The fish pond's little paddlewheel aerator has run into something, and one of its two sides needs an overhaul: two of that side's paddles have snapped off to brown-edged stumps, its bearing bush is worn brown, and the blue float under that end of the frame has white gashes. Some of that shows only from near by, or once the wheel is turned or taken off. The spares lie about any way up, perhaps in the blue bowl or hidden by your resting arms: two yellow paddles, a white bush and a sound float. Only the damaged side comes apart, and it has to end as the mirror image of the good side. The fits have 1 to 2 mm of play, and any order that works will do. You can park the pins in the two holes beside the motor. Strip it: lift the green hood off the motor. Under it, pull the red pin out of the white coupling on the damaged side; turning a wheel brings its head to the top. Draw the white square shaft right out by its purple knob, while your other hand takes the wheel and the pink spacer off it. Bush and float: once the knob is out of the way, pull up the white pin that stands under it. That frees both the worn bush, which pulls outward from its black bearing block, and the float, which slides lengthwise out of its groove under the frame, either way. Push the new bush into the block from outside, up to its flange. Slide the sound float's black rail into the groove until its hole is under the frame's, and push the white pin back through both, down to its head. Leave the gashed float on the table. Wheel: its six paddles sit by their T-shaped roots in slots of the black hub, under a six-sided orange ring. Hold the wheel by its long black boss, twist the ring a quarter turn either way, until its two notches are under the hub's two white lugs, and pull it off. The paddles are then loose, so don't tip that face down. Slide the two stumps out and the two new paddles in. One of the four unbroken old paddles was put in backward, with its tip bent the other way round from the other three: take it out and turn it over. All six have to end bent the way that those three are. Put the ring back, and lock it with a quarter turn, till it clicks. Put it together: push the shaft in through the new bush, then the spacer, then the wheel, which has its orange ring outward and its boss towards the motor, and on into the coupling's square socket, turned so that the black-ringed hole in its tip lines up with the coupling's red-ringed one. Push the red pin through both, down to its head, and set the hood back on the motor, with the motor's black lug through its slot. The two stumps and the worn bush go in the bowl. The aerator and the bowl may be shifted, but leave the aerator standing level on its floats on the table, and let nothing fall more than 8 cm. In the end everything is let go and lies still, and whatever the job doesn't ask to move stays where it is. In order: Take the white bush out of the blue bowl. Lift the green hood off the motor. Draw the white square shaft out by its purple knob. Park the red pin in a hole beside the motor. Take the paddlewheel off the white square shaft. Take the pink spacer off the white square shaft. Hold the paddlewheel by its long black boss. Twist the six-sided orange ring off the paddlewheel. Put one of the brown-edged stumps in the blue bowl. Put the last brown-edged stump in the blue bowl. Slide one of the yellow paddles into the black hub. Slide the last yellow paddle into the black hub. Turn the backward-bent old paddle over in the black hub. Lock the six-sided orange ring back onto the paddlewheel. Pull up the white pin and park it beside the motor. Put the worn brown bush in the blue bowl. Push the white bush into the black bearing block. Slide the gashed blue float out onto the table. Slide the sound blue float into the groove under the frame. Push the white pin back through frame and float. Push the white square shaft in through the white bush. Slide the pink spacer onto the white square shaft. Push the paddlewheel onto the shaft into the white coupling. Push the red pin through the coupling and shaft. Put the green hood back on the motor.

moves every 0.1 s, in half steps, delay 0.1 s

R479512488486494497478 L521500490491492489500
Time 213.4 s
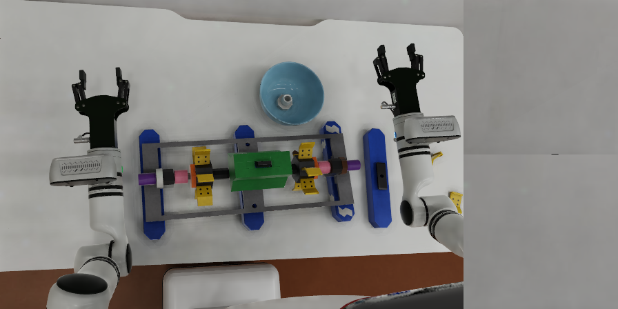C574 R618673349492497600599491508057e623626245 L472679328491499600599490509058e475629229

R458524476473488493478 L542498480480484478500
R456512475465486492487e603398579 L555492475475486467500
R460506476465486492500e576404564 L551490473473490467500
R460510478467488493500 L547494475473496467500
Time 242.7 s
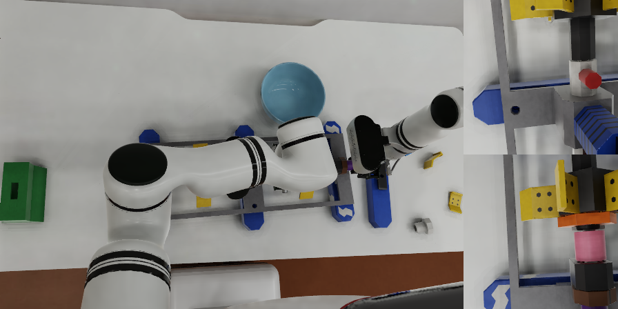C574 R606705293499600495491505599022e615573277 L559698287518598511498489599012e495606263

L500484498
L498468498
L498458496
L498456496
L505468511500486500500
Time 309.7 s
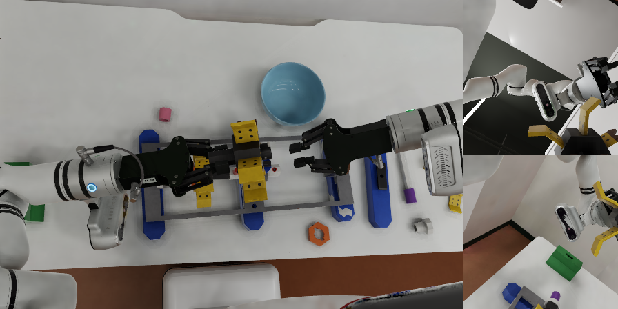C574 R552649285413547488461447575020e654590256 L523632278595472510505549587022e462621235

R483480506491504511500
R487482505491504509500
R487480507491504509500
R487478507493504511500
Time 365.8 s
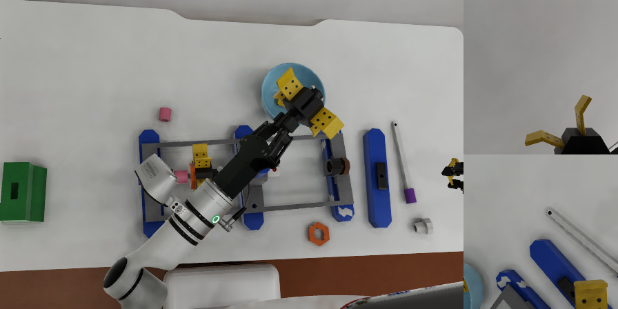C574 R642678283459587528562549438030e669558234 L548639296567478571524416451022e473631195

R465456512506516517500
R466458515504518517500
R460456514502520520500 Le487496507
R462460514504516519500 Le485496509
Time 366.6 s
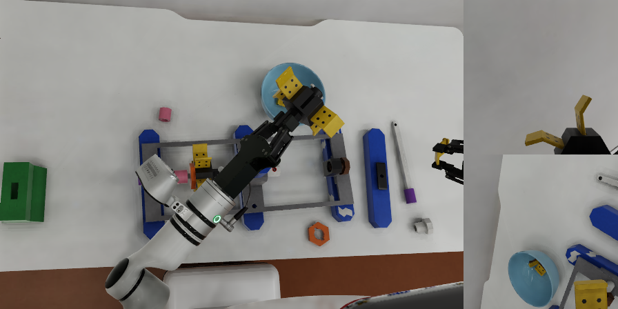C574 R623660289445571544530565430030e670554226 L548639296566478571523415452022e472630195

R454460515497516526500
R460466514500510520500
R459468512500510522500
R450464517497514528500
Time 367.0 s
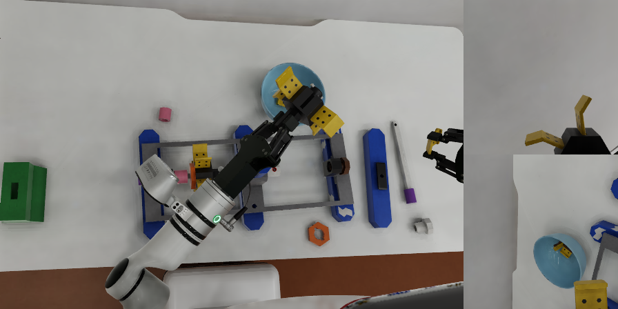C574 R615653292439563549513568428030e670554225 L548639296566478571523415452022e472630195

R459472512498510522500 Le489498507
R459472512498508524500 Le487496509
R448466517497510530500
R459474512498508522500
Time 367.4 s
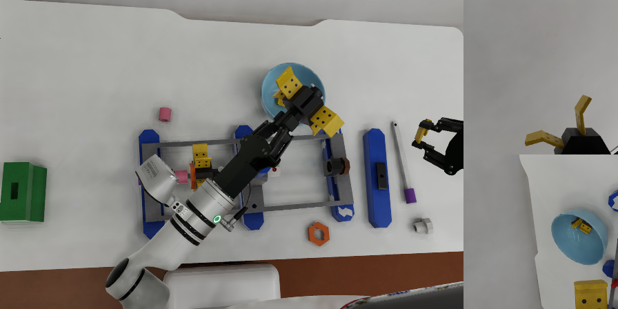C574 R606646295432552553495568427030e671557225 L548639296566478571523415452022e471630196

R459476510496508524500
R450468517495510532500
R459474512498506524500
R459478512498504524500
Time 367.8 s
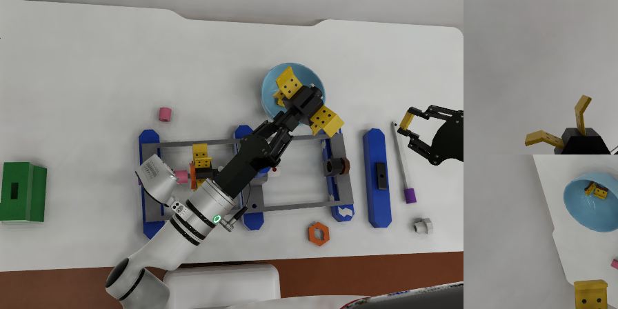C574 R597640298427540556479564426030e672563225 L548639296566478571523415452022e470630196

R450470517495508532500
R436462520494508538500e504562498
R436462520494508538500e502568496
R438468518494510538500
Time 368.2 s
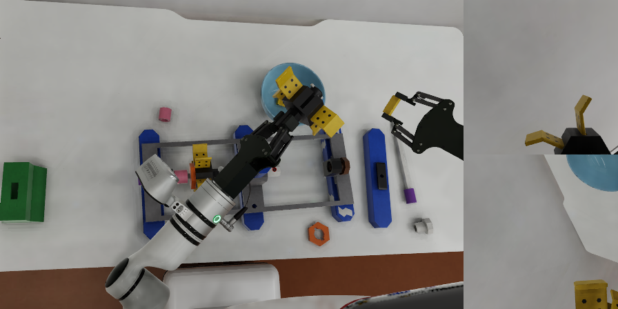C574 R586634302423525558462555426030e672572226 L548639296566478571523415452022e470630196

R438466518492510539500 Le489498507
R438464518492508539500 Le489496507
R438462520494508538500
R461478510496506522500
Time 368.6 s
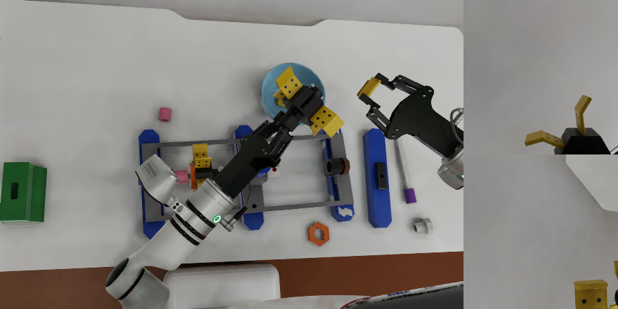C574 R574627306423507563444539427030e671587226 L548639296567478571523415452022e469630197

R465482506496504520500
R465480512496506522500
R461478510496506524500
R475486506496504516500
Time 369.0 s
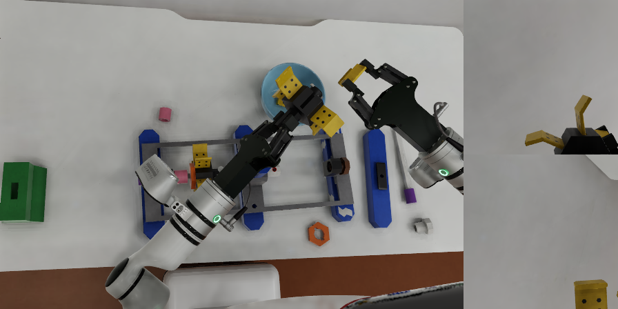C574 R567622309425497566436529428030e667598226 L548639296566478571523415452022e469630197

R480496496497502508500
R481498492499500506500
R481500488
R485500490500500504500
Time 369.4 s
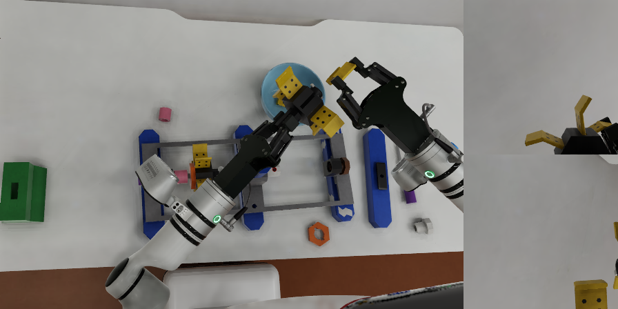C574 R562621308426493567434524429030e664604225 L548639296566478571523415452022e469630197

R487500493
R487500493
R487498493500502504500e488522483 Le491498507
R489500493e488522483 Le489496507
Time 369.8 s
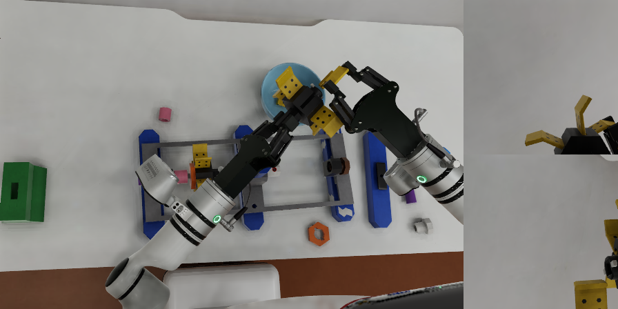C574 R560621306426492567433522429030e663607223 L548639296566478572524415452022e469630198

R492500495
hold
hold
hold
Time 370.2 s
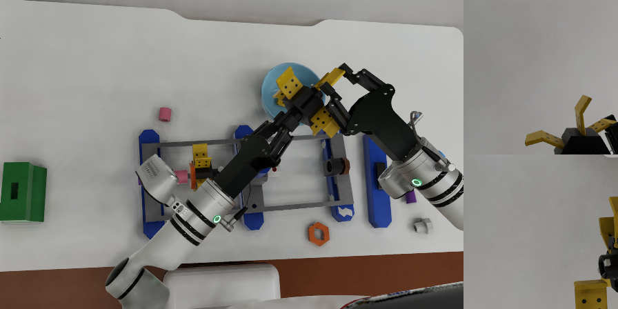C574 R558621306427491567432521429030e662610221 L548639296567478571523415452022e468629198

hold
hold
hold
R497500494500498500500
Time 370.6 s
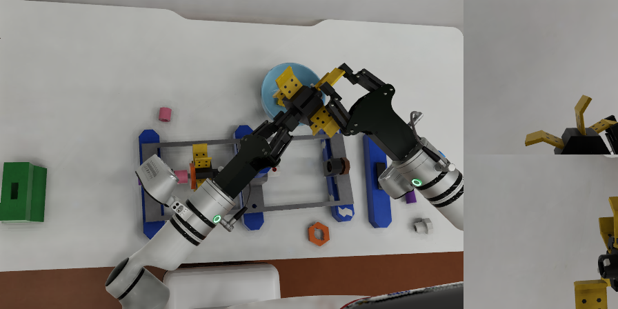C574 R558621306427491567432521429030e662610221 L548639296566478571524415452022e468629198

R493502487498498498500
R495502491
hold
R496502496
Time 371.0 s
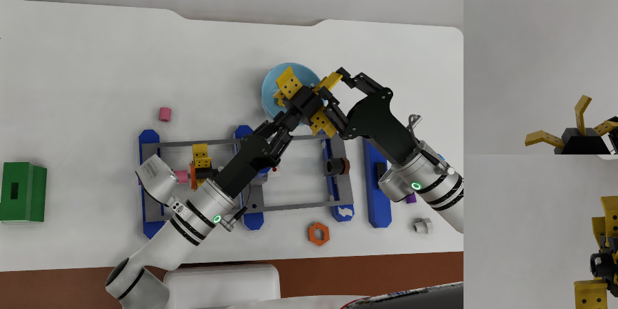C574 R557621304426492567433522429030e661610220 L548639296566478571524415452022e468629198

R493504491
R487506487
R484506484
R484504484
